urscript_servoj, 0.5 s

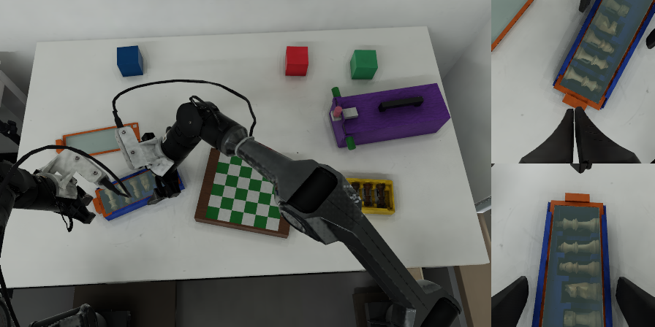R joints 46 147 -127 43 63 -85, 287 202 37, -25 59 -77, 91 40 2, 80. L joints 17 82 -39 -24 47 72, 243 312 76, 20 -21 -96, -65 -76 3, 0. Camera 0 -1 853, 37 -1 -93, -3 -100 0
servoj([0.8086, 2.5633, -2.2159, 0.7549, 1.0989, -1.4864]) # right
rq_move(24) # right
servoj([0.2921, 1.4279, -0.6855, -0.4123, 0.8275, 1.2548]) # left
rq_move(255) # left

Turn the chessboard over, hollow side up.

servoj([0.7608, 2.2236, -1.7468, 0.7072, 0.9697, -1.4559]) # right
rq_move(23) # right
servoj([0.2663, 1.3317, -0.6971, -0.5499, 0.9079, 0.9759]) # left
rq_move(180) # left
